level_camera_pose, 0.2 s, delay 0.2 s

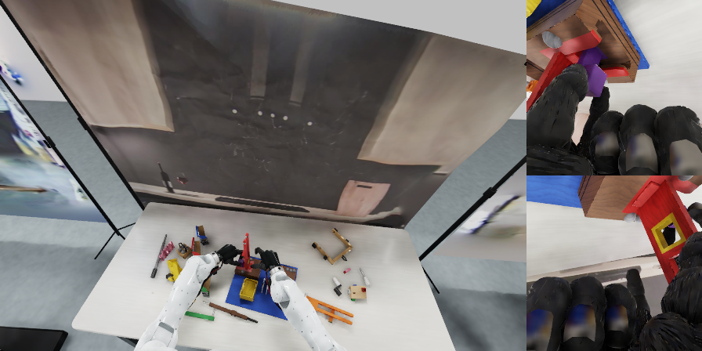R -18 1160 567, -80 56 20, -23 1 -97, 55, tips -18 -108 188, -19 -178 187, -4 -125 121, 9 -127 110, 20 -126 101. L -100 1202 583, 74 63 -24, 27 5 96, 17, tips 6 125 184, 0 162 182, 1 125 124, 13 124 111, 23 124 101. Camera 1274, 1 71 71, 100 -1 0
R496790392420556520477501403055t500500500i500500500m500500500r500500500l500500500 L475800396574563476527505596017t500500500i500500500m500500500r500500500l500500500

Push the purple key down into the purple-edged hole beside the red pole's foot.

R496790392420556520477502403058 L475803396574563476527505596000
